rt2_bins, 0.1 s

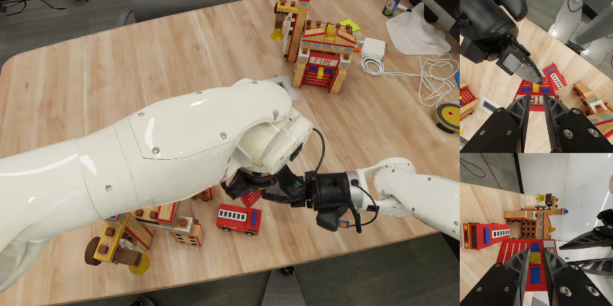R 389 -187 171, 27 93 -25, 9 23 97, 18. L 401 -163 227, 16 -12 -98, -50 85 -18, 21. Camera 171 -46 744, 50 -12 -86, -24 -97 0

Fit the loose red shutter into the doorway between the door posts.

0 128 128 129 127 127 129 255 127 128 128 128 128 128 195
